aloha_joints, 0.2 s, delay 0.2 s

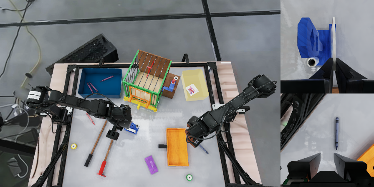R joints 31 71 39 -58 -8 79, -109 -323 54, -13 -12 -98, -65 76 -1, 30. L joints -6 94 61 -33 7 15, -59 92 76, -16 -39 -91, -93 38 0, 2. Camera -277 -1 1026, 40 1 -92, -1 -100 -1
[-0.102, 1.645, 1.056, -0.574, 0.117, 0.254, 0.03, 0.545, 1.238, 0.674, -1.007, -0.139, 1.384, 0.37]

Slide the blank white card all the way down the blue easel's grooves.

[-0.105, 1.658, 1.034, -0.541, 0.111, 0.247, 0.00, 0.545, 1.238, 0.674, -1.007, -0.139, 1.384, 0.38]
